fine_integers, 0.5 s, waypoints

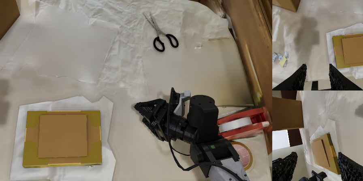R 273 -164 157, 54 68 -50, -26 -43 -87, 69. L 252 261 251, 45 -6 -89, -14 -99 0, 40. Camera 5 -12 857, 43 -18 -89, -8 -98 16
27280,-16419,15667,-20251,6371,-4465,6936,25203,26143,25100,30162,-2102,7187,3968

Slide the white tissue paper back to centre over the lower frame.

26169,-16674,15205,-20572,6941,-3733,6999,25209,26141,25114,30200,-2129,7078,4002
